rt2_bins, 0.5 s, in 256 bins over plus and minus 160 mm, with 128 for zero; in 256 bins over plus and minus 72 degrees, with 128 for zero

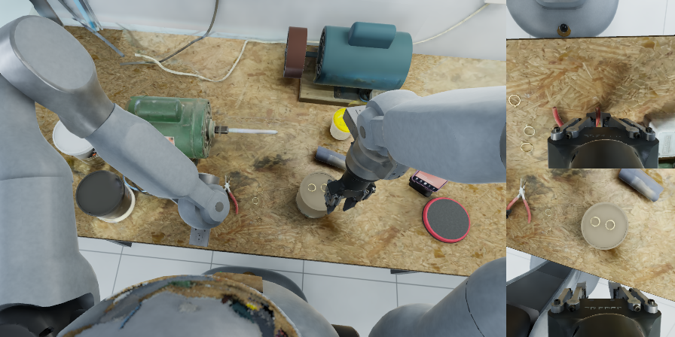R 266 -188 215, -21 5 -98, 29 -95 -11, 35. L 290 109 13, 20 5 -98, 3 100 6, 9. Camera 78 -23 941, 34 3 -94, 10 -99 0

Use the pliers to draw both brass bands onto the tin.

0 128 128 128 128 128 128 165 127 129 128 129 128 128 187
